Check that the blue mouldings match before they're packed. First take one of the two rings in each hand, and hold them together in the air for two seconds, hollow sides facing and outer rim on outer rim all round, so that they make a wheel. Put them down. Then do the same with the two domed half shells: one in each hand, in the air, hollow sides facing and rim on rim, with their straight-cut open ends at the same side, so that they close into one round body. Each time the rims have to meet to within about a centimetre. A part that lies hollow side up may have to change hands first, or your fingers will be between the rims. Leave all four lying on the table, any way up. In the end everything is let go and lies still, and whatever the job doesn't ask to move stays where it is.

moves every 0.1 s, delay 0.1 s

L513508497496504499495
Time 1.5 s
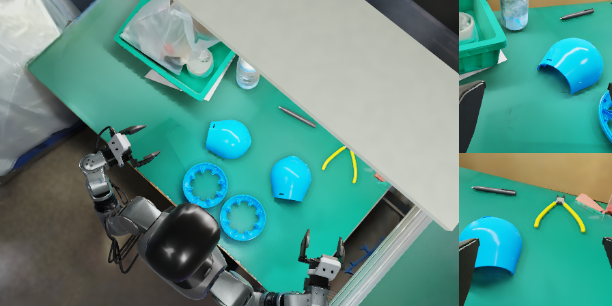C581 R562744232523528593597502475082e515754183 L443748298584528547550495413082e415755239

L526516495492509499495
L545525488487515500493
L556530483485519501495e497499509
L562530477486523503492e496498513
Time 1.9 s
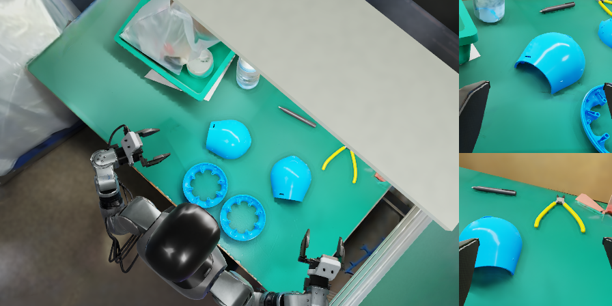C581 R562744232523528593597502475082e515754183 L453755296589532534540486409075e416756241

L563529472487525504494
L561526468491525506492
L557525466494524509494
L552523464498524511492
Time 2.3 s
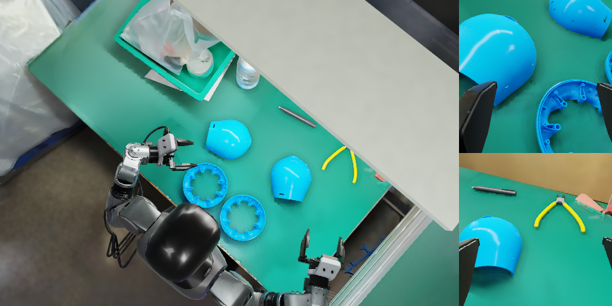C581 R562744232523529593597502475082e515754183 L474764288592540503514474404065e417756248

L548522463501524511495
L543521462504524511493
L539520462506523512494
L535520463509522512493
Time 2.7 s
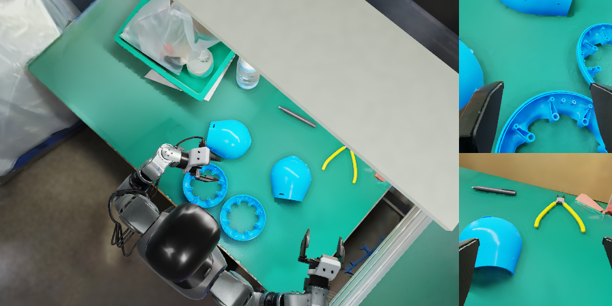C581 R562744232523529593597502475082e515754183 L490770277585549481491477403057e422757257

L531519463512521512495
L528519464515521511500
L526519466516521510500
L520517471515518508500
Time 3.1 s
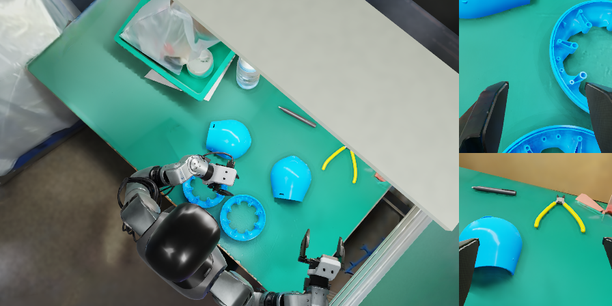C581 R562744232523529593597502475082e515754183 L503776264569565467465490407050e434757268

L515514477514514507500
L508509487509508504500
L504503495504503502500
hold
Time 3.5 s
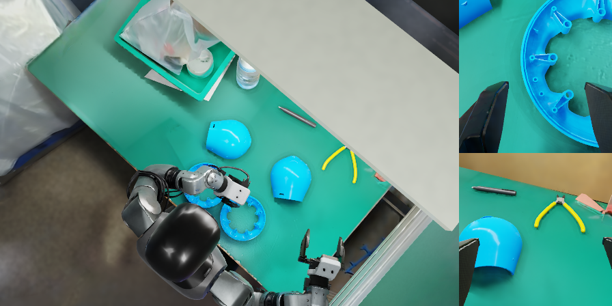C581 R562744232523529593597502475082e515754183 L508781256558574466451498413050e443756272

L503497502
L504497502
L504496502
L503497502
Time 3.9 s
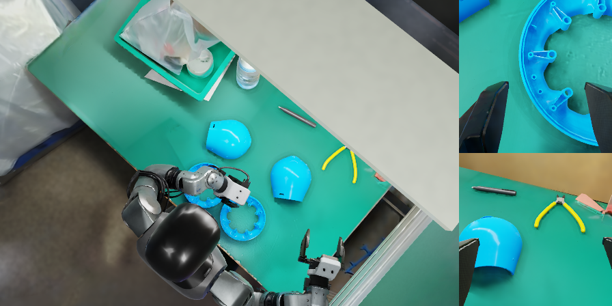C581 R562744232523529593597502475082e515754183 L508781256557575466451498413050e443756272

L502498501
hold
hold
L508504498500501499500
L515508496499501498500
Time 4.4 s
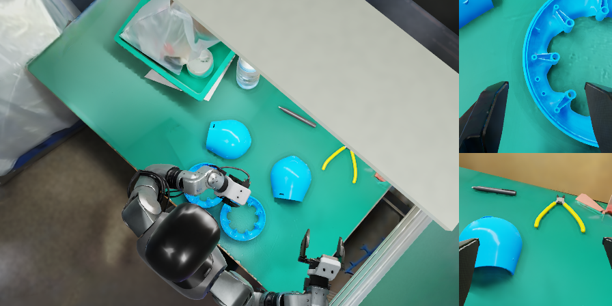C581 R562744232523529593597502475082e515754183 L509781256558575467451499413050e444756272

L517513495
L515515495
L510514495
L507511496
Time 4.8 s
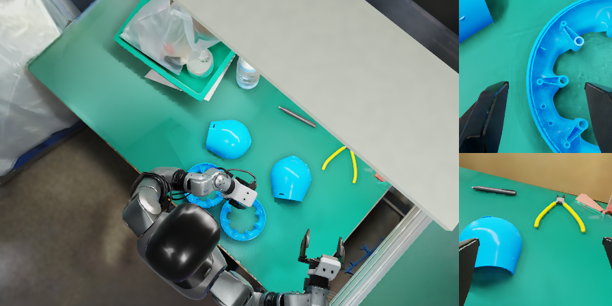C581 R562744232523529593597502475082e515754183 L514785255559573466451499413050e447757270

L505508497
L503506497
L501504498
L500502498
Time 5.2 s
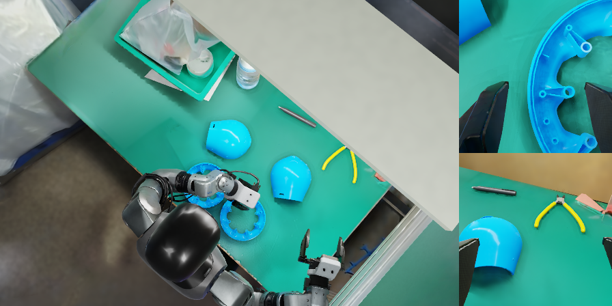C581 R562744232523529593597502475082e515754183 L516787254559573466451500413050e448758269

L500501498500500500460
L500501498500500500460
L499501499500500500465
L499501499499500500471
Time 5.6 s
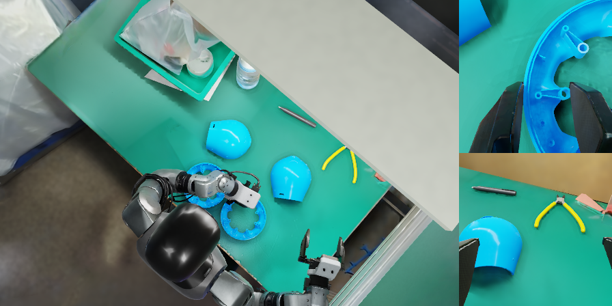C581 R562744232523529593597502475082e515754183 L516787254559573466451500413030e448758269

L499501499499500500471
L499501499500500500471
hold
hold
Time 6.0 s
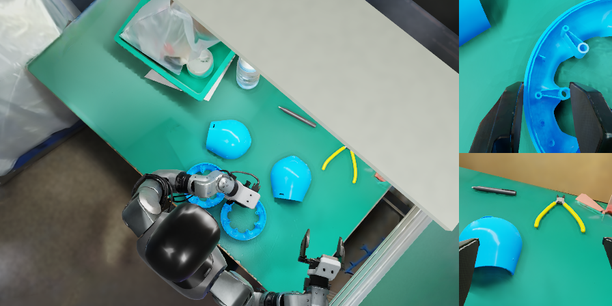C581 R562744232523529593597502475082e515754183 L516787254559573466451500413030e448758269

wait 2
R496495510504496504495 L499496500
R493489521509493508495 L499492500
R484483534516487515492 L499481503498500500490
R478480540520483519494e514500519 L501471506497500497490
R471481541522480522491e508502521 L500462517490498492490
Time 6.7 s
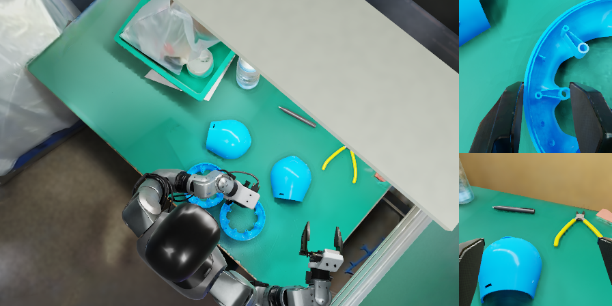C581 R559740240512518598598516485074e518754188 L516784254559573466451499413029e448757270

R467482539523479523494 L498458527483496488490
R463483534524479523492 L501455537476494482490
R460486529523479523494 L504454541472494478490
R457489523522479521491 L509455544470493475490
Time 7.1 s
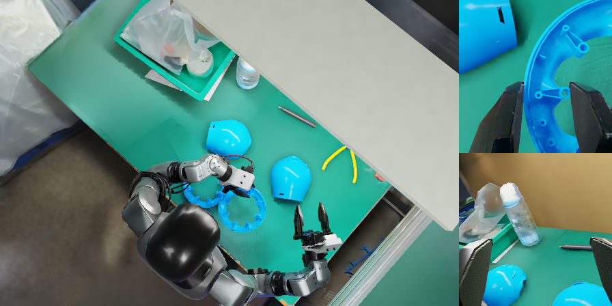C581 R548734253488489599589543515063e517756197 L515772262569556454454486412029e445756272

R456490519522480519494 L512453544469493474490
R462491513519483515492e478506507 L518453539467492474490
R468492508516486511494e482504501 L523452536466492474490
R467494505515487511500 L529453530466493474490
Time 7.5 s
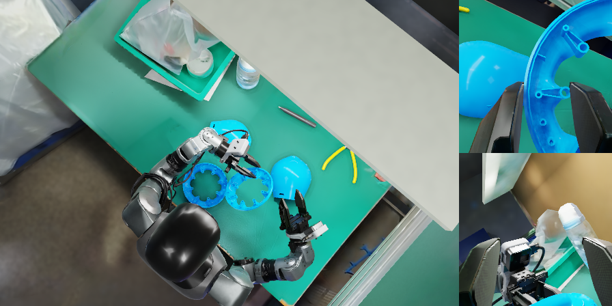C581 R537733259476464590573555541054e509759203 L519760275583521448455468417029e446756272

R476494504511491507500e486502500 L519470520479495483490e523496500
R487494502506494502500e496501496 L507485510491498492490e510498500
R494494501503497499500e504500494 L500493504499499497490e501499501
R483496502508493505500 L514479508488498489490
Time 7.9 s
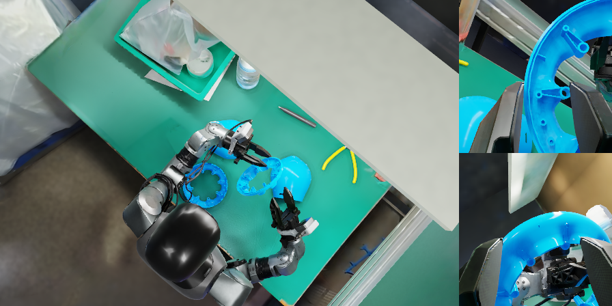C581 R530732259472453583563556553051e504760202 L526750282587488453453454425029e455755271

R483496502508494505500e491501498 L514479507488498490490e516495499
R481496502509493506500 L518477508486497488490
R487495501506495503500e497500495 L510485506493498493490e510496500
R491495501505496502500e500500495 L507488502496499495490e507497501
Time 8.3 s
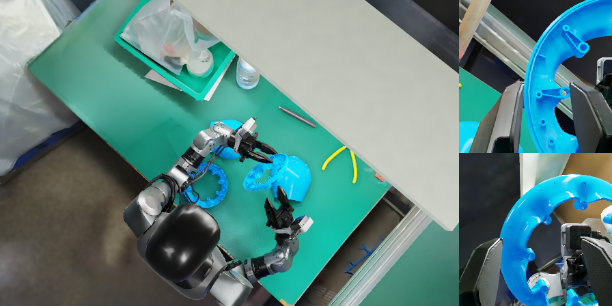C581 R525733260471446579557556560051e502760201 L531745284587474458451448430029e459754270

R488496500506495503500 L510485504494499493490
R489496500506496503500 L510484503495499493490
R492496500504497502500 L506488502496499494490
R495495500503498500500 L501492501500500497490
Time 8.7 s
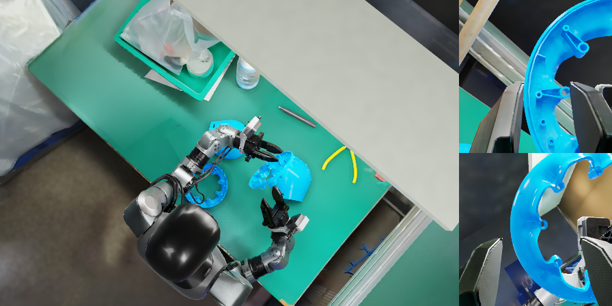C581 R523733260471442576554556563051e500760199 L533743285586467461449446433029e462753270

R496495500503498500500 L501492500
R496495500503498500500 L501492499
R496496500502498500500 L501492499
R497496501 L501494499
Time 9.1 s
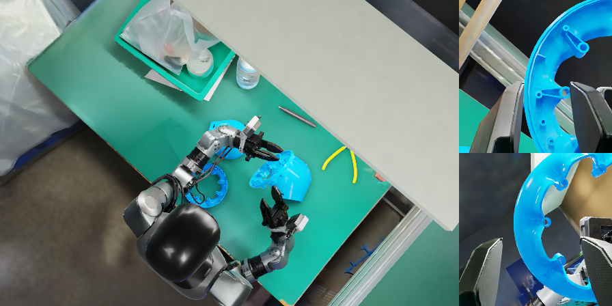C581 R522733260470441575553555564051e500760199 L534742285586467462449446433029e462753270

R498497501 L501496499
R499498500 L501497500
hold
hold
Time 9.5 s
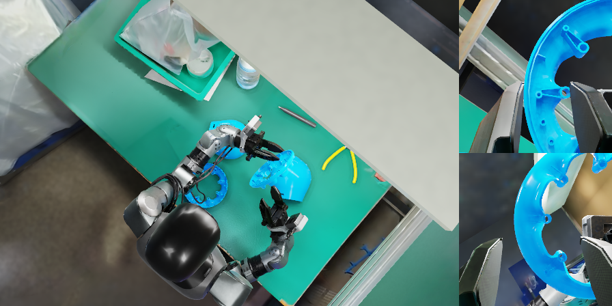C581 R522732260469440574553554565051e500760200 L534741285585465461448447433029e463753270

hold
hold
Re501500498 Le500501499
R497491506501500501500
R497492506e501500500 Le500501499
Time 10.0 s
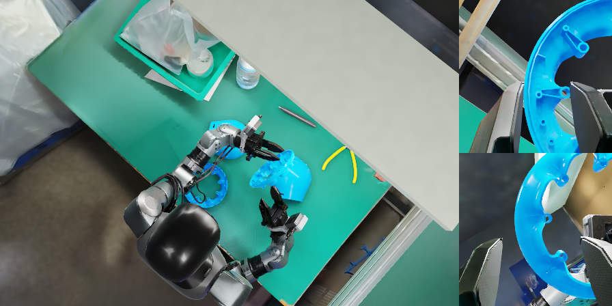C581 R522731260469440574552554566051e500760199 L534740285585465461448448433029e463753270

R497494503e503500496 Le499501499
R496491505500499501500
R495487510
R495490508e500500504 Le499501499
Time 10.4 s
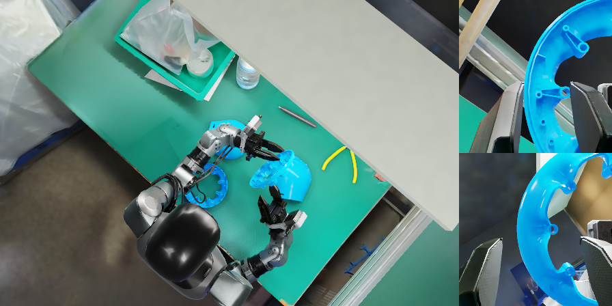C581 R520728262470439573552554566051e501760199 L534741285585465461448448433029e463753270

R495493508
R497494507
R498494507
R498497504
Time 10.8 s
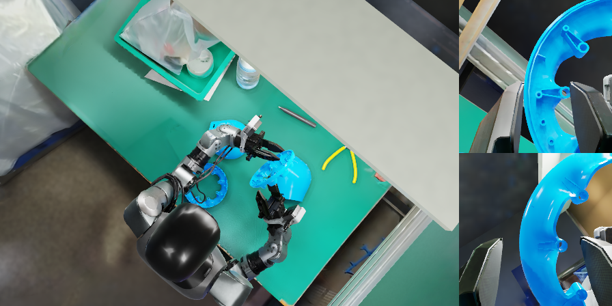C581 R519725265469439573551554566051e501760201 L534741285585465461448447433029e463753270

R499499502
R499500501500500500460
R500500500500500500460
R500500500500500500464
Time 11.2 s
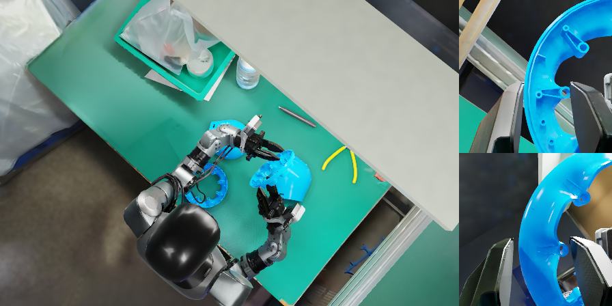C581 R519725266469439573551555566032e501760202 L534740285585465461448447433029e463753270

R500499500500500500473
R500499500500500500473
R500500500500500500473
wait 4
L500501500500500500525
L500501500500500500525
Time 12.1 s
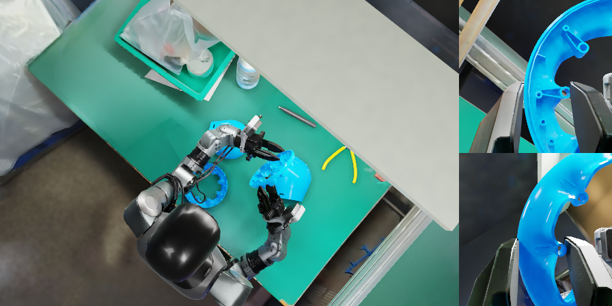C581 R519725266469440574551555566028e501760202 L534740285585465461448447433031e463753270

L499501500500500500520
hold
hold
hold
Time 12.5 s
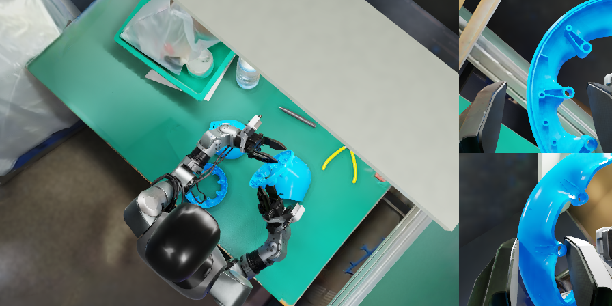C581 R518725266469440573551555566028e501760202 L534741285585465461448447433053e463753270

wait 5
L495502502
L490504504
L480509508502500502500
L472512510505500503500
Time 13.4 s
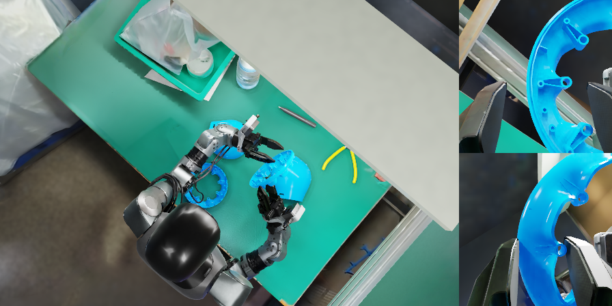C581 R518725266469440574551555566028e501760202 L531742286586466461448447433053e460753271

L465521506516502511500
L463527501526504518500
R499503497498500497490 L464532495532506523500
R499506495496500494490 L467532491533507525500
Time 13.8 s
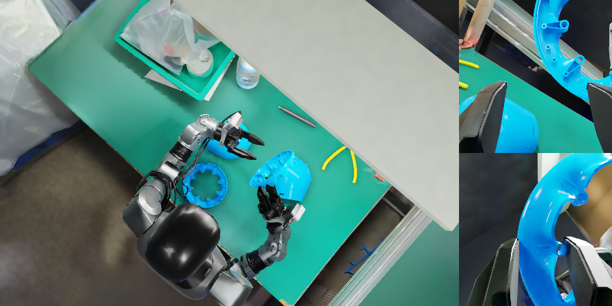C581 R519725266469440574551555566028e501760202 L520750289588485456454453424053e451755274

R498514490492500487490 L466532491533507526500
R497520486489499482490 L464533492533508526500
R496530479484498473490 L461533493532508527500
R496535474481497467490 L458533494532509527500e465480509
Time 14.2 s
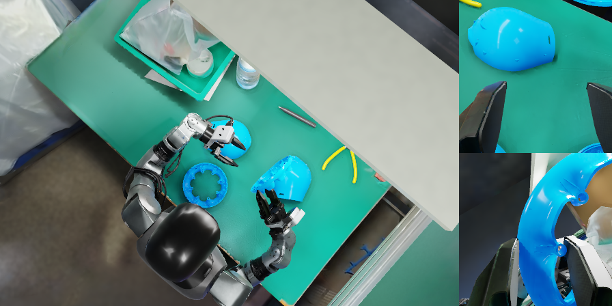C581 R517730262459454579559552561028e506759196 L505763285578539451458475413053e437751277

R497539471480495463490 L455531494532510526500e465476508
R498540471480494463490 L453530493531512526500
R498541470480492462490 L460524494525511521500
R498542470479491462490 L466518497521509517500
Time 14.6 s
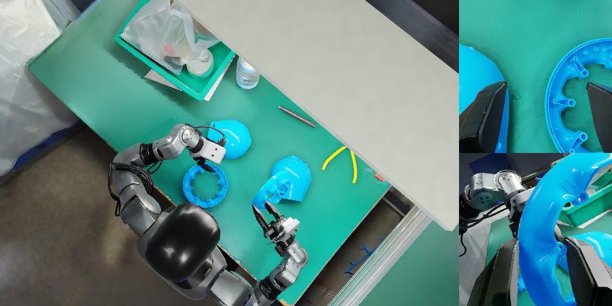C581 R516742254443491582574539555028e512755184 L489773283555574462451491413053e426744280

R499542469479489463490 L481510500512504509500
R499543468479487463490e517467470 L492504503506501504500
R500543468479485464490e518463473 L499501505502498500500
R500543468480483464490 L499500506502498500500
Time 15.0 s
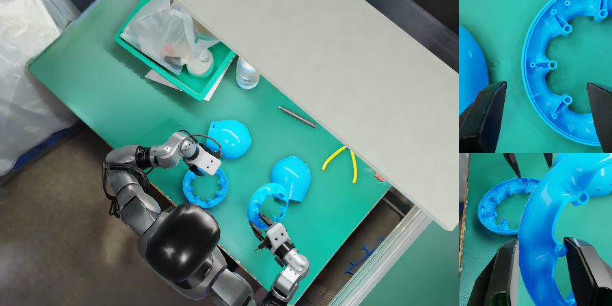C581 R514760241439545565577517561028e519744173 L481778280540587470444498417053e422740280

R501543469481482466490 L500499506502498499500
R502545468480481466490 L500499506502498499500
R503543474484485473490 L500499506
R503541480488490480490 L500499504
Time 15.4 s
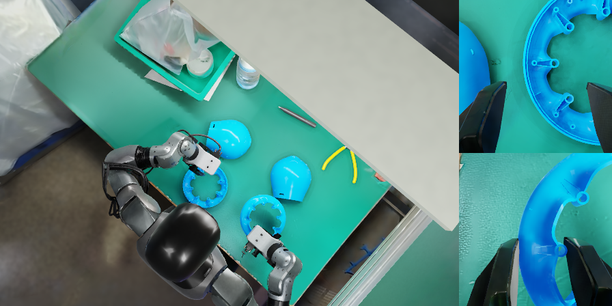C581 R513773231449577540567505574028e524735168 L481778281540587471444498417053e421740280

R504533489494495488490 L500500503
R505527493497498493490
R505518496498500496490
R505512498
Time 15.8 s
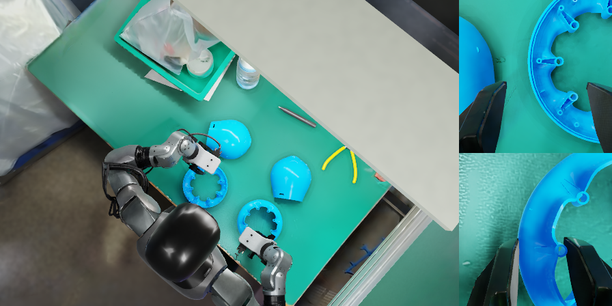C581 R513786226459587527559503581028e525735169 L481778282541587473445499416053e421740280

R506506498
R506504498
R505502499500501498521
R505501498500501498521
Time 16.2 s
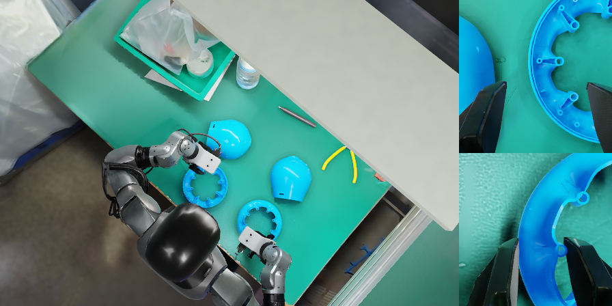C581 R513788226460588526559503581030e525735170 L481778282541587473445499416053e421740280

R505501499500501498517
R506501498
R506501499
R504500499
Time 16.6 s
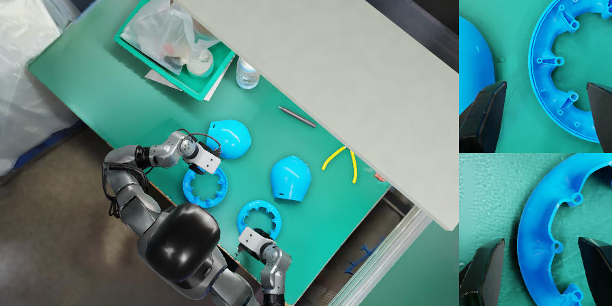C581 R513788226460588527559502581048e525735169 L481778282541587473445499416053e421740280

R502500499
hold
hold
hold
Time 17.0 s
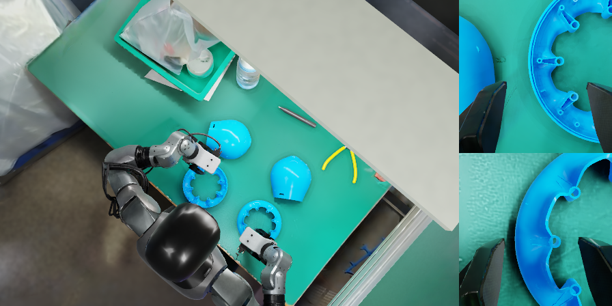C581 R514788226461588527560502580048e525735169 L481778282541587473445499416053e421740280

hold
L505511496500499501500
L511522492499499501500
L511526490
L509523493
L506515495
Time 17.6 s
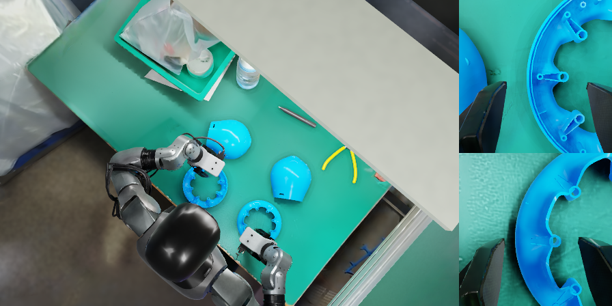C581 R514788226461588527560502580048e525735169 L484784280541587473446498416053e424743279

L505511495
L504505496
L503502497
L502500498499501500460
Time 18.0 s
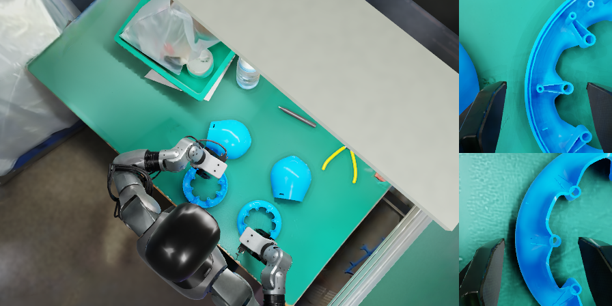C581 R514788226461588527560502580048e525735169 L485788279540588473446498416053e425745279

L502500498499501500460
L502500497499501500462
L502500497500500499472
L501500498500500500472
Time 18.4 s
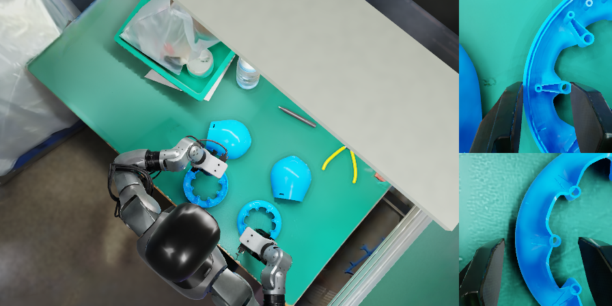C581 R514788226461588527560502580048e525735169 L485788279540588473446498416029e426745279

L501500498500500500471
hold
hold
hold
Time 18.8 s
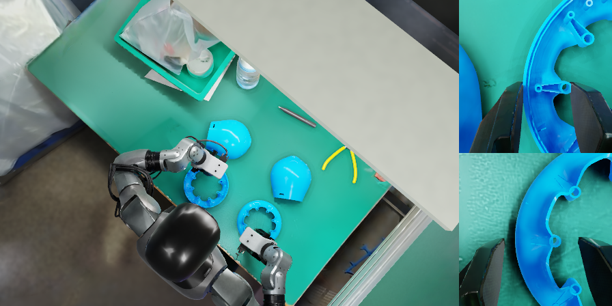C581 R514788226461588527560502580048e525735169 L486788279540588473447498416029e426745279

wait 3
R502496499 L500493499
R504491497 L500487500
R507483496501500501500 L502474501495499497490
R507476496502500503500 L503466504491496495490
R504470505511502513500 L510463503479492488490
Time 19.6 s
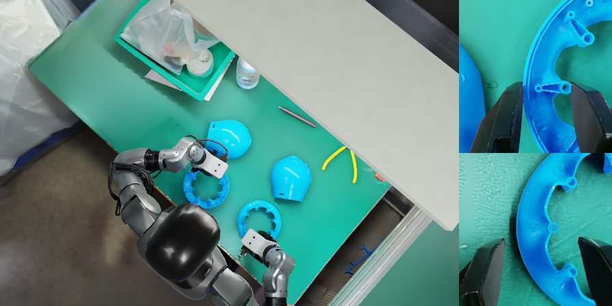C581 R516785224462589527560502580048e525733168 L486783279541586470447496415029e426745279

R499465514518504522500 L516464503469489483490
R494464525526505530500 L523464502462488480490
R489463532529505532500 L526462502461488478490
R485459537532504533500 L528460500461489478490
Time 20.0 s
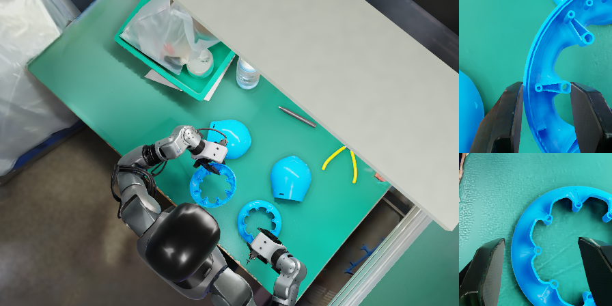C581 R514774229442567546563501578048e522734166 L493771278560561449454474415029e429748278

R483455537532504533500e495523514 L528457500462490477490
R481450537533503533500e495522516 L528455501462491477490e520510495
R481447537533503532500 L527455502461492477490e521511493
R482444537534504532500 L527455503461492477490
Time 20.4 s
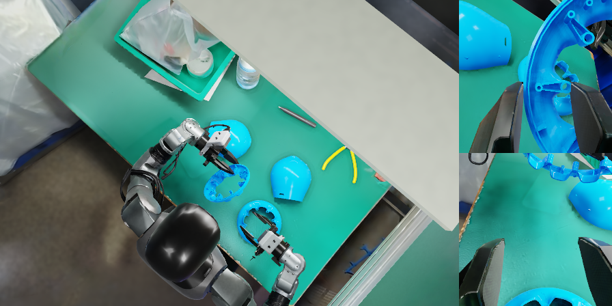C581 R509761241428526565566497575048e520742171 L502759277577521439454452425029e435753275

R482444535533504531500 L527456503461492476490
R484452529528504526500 L522464505468493480490
R486461524523503522500 L518471506474494483490
R491478513513501513500 L509483505486497490490
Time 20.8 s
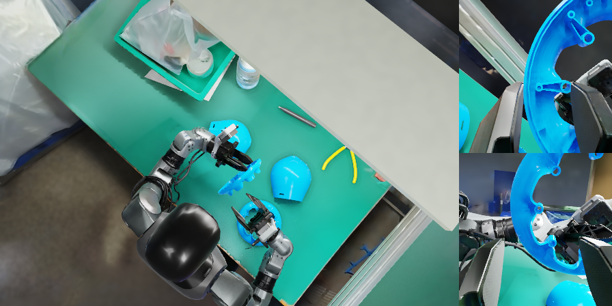C581 R503740255435468569574493567048e513753181 L513744277581469451444435449029e446758269

R495490505505499506500 L503490502494499495490
R497497501 L500494501
R497497500 L500495500
R497497500 L500495499
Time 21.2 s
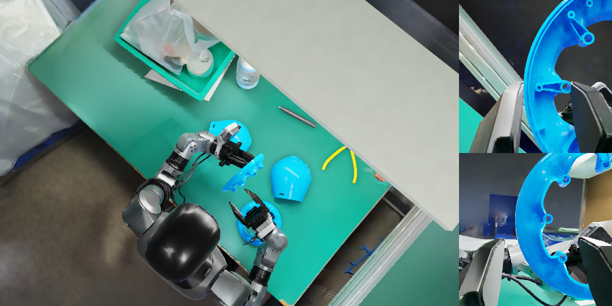C581 R502737257438459567575494565048e510755184 L515742278581461457442433453029e448759267

R497497500 L500495499
R498497500 L500496499
R498498500 L500498499
hold
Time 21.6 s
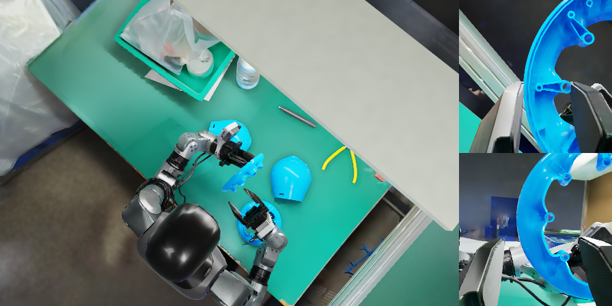C581 R502736257438458566575494566048e510755185 L515741278580460456441434453029e449759268

hold
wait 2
R493494505500500501500
R486488509500500502500
R484488511
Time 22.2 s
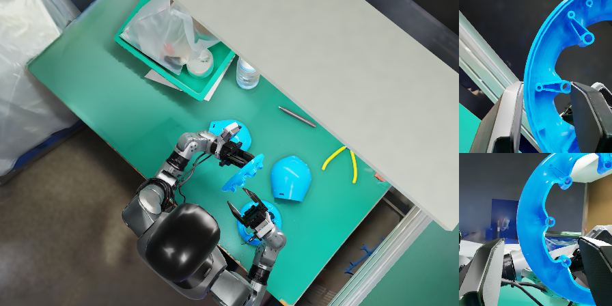C581 R500734258438457566575495566048e510756185 L515741278580459456441434454029e449759268

R486491511
R490495509
R493497507
R496499504
